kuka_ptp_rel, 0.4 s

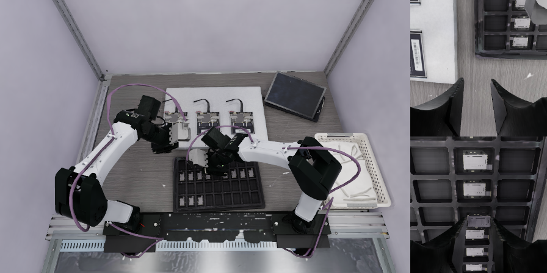R joints 53 101 63 -30 -15 -38, 198 -1 46, 1 44 -90, 100 6 4, 28. L joints -18 80 63 -55 27 65, 258 165 144, 13 -53 -84, -99 -6 -11, 33. Camera -168 15 963, 50 2 -87, 0 -100 -2

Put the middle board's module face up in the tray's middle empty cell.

R: PTP_REL {A1 -0.01, A2 0.73, A3 -0.36, A4 0.45, A5 -0.12, A6 0.50}
R: GRIP(17.0)
L: GRIP(31.8)
